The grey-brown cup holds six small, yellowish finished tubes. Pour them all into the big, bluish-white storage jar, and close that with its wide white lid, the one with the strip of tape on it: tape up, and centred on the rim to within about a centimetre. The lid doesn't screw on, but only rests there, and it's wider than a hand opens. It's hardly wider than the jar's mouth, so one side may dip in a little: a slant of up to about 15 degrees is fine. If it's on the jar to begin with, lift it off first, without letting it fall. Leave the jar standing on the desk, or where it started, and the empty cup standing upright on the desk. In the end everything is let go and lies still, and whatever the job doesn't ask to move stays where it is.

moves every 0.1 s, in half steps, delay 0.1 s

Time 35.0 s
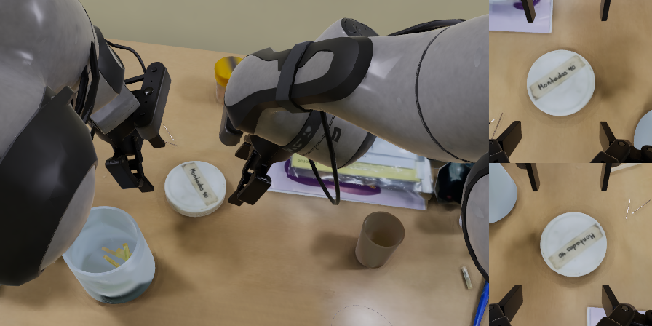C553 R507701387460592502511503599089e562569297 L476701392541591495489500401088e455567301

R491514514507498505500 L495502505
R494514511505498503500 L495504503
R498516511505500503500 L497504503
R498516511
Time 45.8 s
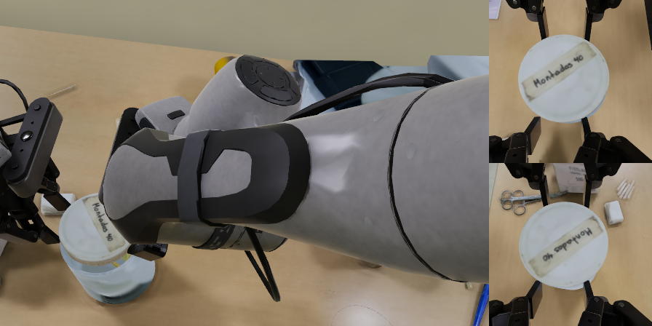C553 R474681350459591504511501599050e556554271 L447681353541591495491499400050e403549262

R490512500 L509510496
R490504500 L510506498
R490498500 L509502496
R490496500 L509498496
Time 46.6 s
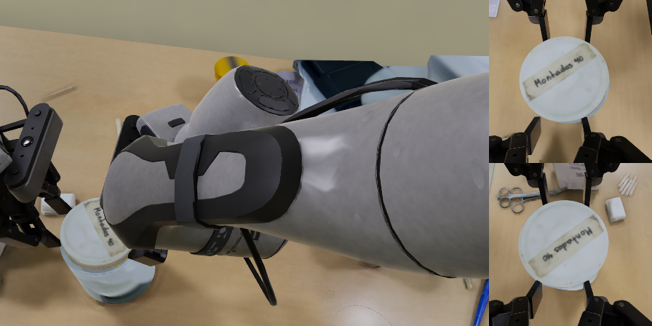C553 R474683350459591504511501599050e556554272 L447682353541591495491499400050e404549263

R490496500 L511498495
R492496500 L511498495
R492496500 L511498495
R492496500 L511498495
R492496500 L511498495
R492496500 L511498495
R491496498 L511498493
R493496495 L512498491
R494498491 L513500487
R493500487 L513502483
R493500489 L513500485
R495498489 L515500484
R501498487 L507498486
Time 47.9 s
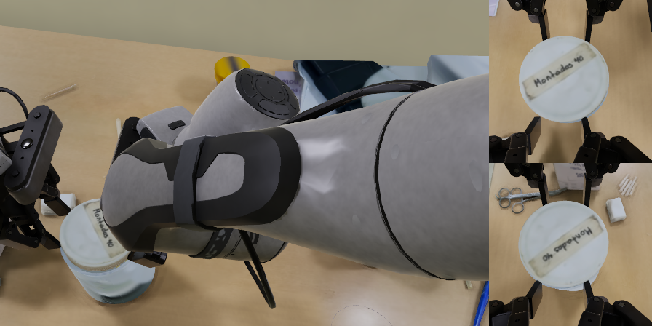C553 R474684349459591504511500599050e556554272 L447683353541591495491499400050e404549263

R510498488 L499498488
R518498488 L492498490
R526498488 L482498492
R526496488500498498538 L482496492502504498538
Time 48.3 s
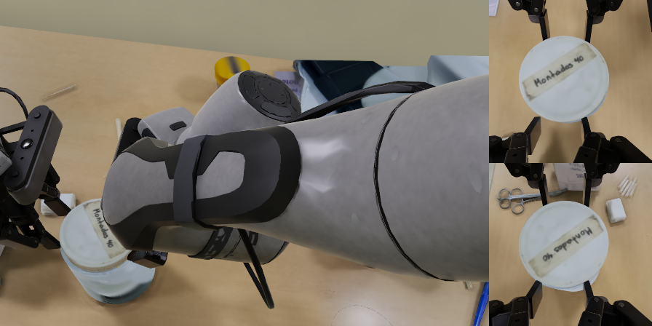C553 R474684349458590504511501599050e556554272 L446683353541591495491499400050e404549263

R528494490502498498538 L484494491502504498538
R533468493502498498535 L480470492502504498536
R542444495502500498526 L475446491502504498526
R552408495502500498516 L465410491502504498516
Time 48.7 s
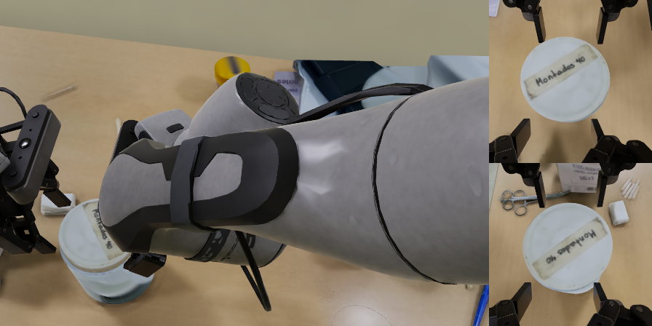C553 R473682349457590505511500599082e556553270 L446682353541591496490500401081e402549261

R561382490499500496507 L459380491500502498507
R565394490 L459388493
R568416491497502495500 L461410490
R563454490496502493500 L466448487
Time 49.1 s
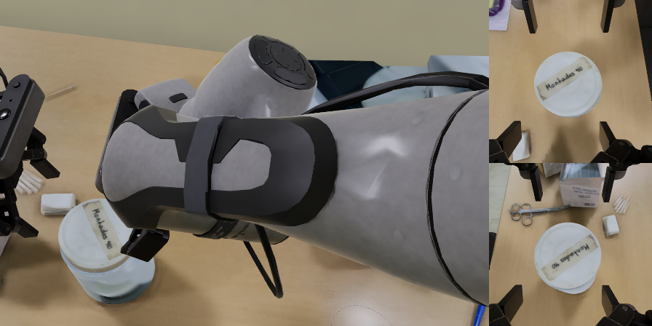C553 R473667349455589505509499600089e559550262 L444667354544590497489502401088e397551253

R559484491496502491500 L472476484497498505500
R554502492496504491500 L472492486495500507500
R552506493496504491500 L472498486495500507500
R550504495496504491500 L472500486493500508500
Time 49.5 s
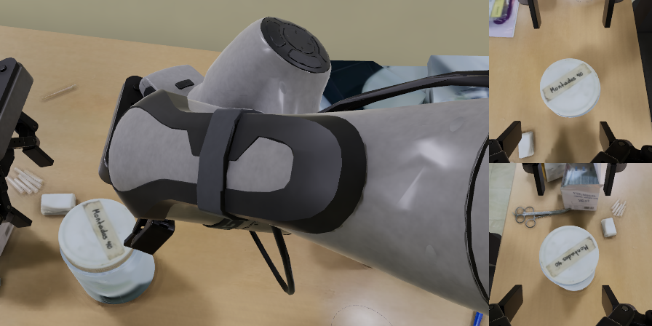C553 R475664348455589505509499600089e561549258 L444664354545589497489503401088e395552249

R549502497496502491500 L470500486495500507500
R541498499496502493500 L475498489495500507500
R528496498 L483494496
R514496497 L493494497
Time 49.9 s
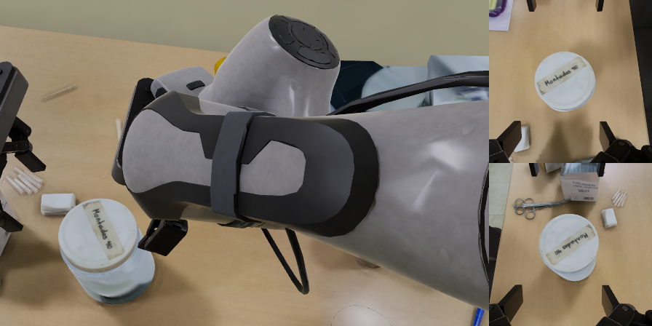C553 R480665348458591504510500599089e562549257 L441664352542591495489500401088e396552248

R503498495 L498494500
hold
R496502499
R494502501
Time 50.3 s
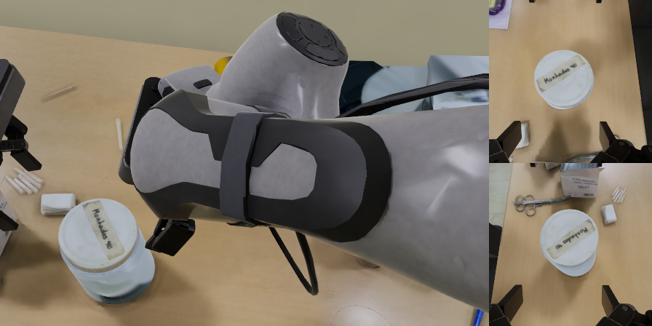C553 R481664347459591504511500599089e562549256 L440664352541591495489499401088e396552247

R494502501
R494502501
R494502501
R494502501
R494502501
R494502501
R496502501
R497502503
R497502503
R497502503
R497502503
R497500503
R497500505
R497498505
R497498505
R499498504
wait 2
